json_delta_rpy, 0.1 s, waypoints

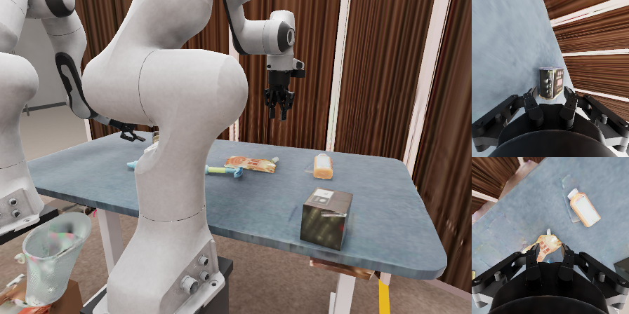R 639 -247 191, 0 0 -100, -54 -84 0, 48. L 638 361 65, 57 -64 -52, 35 -38 86, 60. Camera -355 -527 393, 86 38 -33, 41 -91 0

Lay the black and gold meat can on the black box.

{"right": {"position": {"x": 0.1, "y": 0.2, "z": -0.6}, "rotation": {"roll": 0.0, "pitch": -0.2, "yaw": -0.4}}, "left": {"position": {"x": 7.3, "y": -5.5, "z": -6.1}, "rotation": {"roll": -0.2, "pitch": -0.2, "yaw": 0.8}}}
